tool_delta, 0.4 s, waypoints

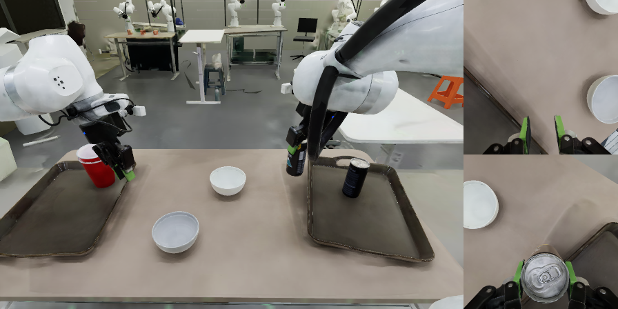R 190 383 630, -19 94 29, 83 0 56, 52. L -284 417 546, 24 97 -5, 83 -23 -52, 32. Camera 551, 0 54 84, 100 0 0

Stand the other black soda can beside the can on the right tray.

R455629508501500500460 L480591556501501500499
